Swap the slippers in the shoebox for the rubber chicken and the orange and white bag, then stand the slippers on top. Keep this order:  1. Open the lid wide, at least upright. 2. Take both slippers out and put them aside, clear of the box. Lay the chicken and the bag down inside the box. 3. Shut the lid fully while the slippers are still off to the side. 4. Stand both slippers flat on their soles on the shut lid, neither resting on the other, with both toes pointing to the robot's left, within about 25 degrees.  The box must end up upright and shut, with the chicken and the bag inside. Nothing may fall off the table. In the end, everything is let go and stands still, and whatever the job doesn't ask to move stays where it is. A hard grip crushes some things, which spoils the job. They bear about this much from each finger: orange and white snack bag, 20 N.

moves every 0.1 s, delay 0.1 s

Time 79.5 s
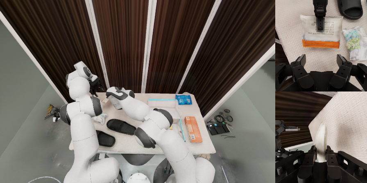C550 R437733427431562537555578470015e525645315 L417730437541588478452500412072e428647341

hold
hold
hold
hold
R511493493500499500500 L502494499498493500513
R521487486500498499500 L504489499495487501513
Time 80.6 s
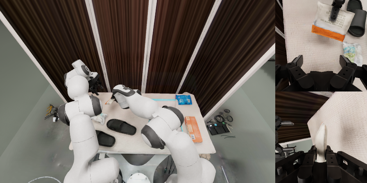C550 R451726419431564533558577473015e534630310 L420723436546586480481487403085e428642339

R526492480500496499500 L509489497493483501500
R528495481500496499500 L512490497493484501500
R528495482500497500500 L512492497493484500500
R528495482500497500500 L513493496492483500500
R527495481500497500500 L513493496492483500500
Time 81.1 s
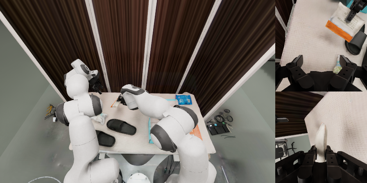C550 R465722409430565529560576475015e543619304 L426717434551584483512473404085e431635335

R528496481500496499500 L514495496493484500500
R528495481500496500500 L515496496493484500500
R528496482500497500500 L515497495492484500500
R528496482500497500500 L515498495492484500500
R527497481500496499500 L516498496492484500500
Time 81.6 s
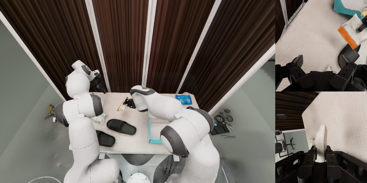C550 R480721400429565525562576478015e551611297 L433714431556582486539459417085e434629331

R527496482501496500500 L515499495491484499500
R528497482501497500500 L515500495491484499500
R528498482500497500500 L515501496491484499500
R527498482500496499500 L516500495491484500500
R528497483501496500500 L516500495491484499500
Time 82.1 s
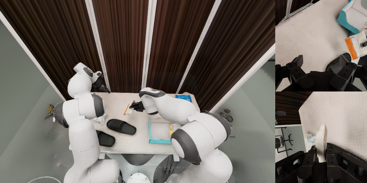C550 R494720390428566520564575482015e560606290 L441714428560579488559446440085e437624328

R528497482501496500500 L515502495491484499500
R528498481500496500500 L514503496491485499500
R528498482500497500500 L515502496491485499500
R528499483500497500500 L516501496490485499500
R528500482501496500500 L515502495490485498500
